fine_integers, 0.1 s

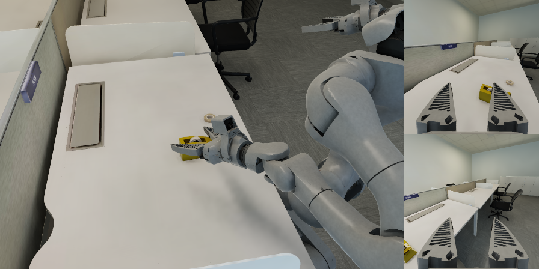R 355 -335 383, 93 -1 -36, -1 -100 -1, 119. L 366 258 181, 93 -1 -36, -2 -100 -1, 119. Camera -266 793 860, 57 -53 -63, -68 -73 0
35467,-33550,38329,-25848,310,-17795,11874,36587,25772,18070,-25861,349,-17794,11864

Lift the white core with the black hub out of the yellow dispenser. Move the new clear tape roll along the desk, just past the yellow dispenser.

36042,-32839,37293,-25914,150,-17710,7891,36685,25656,18002,-25988,744,-17665,7850
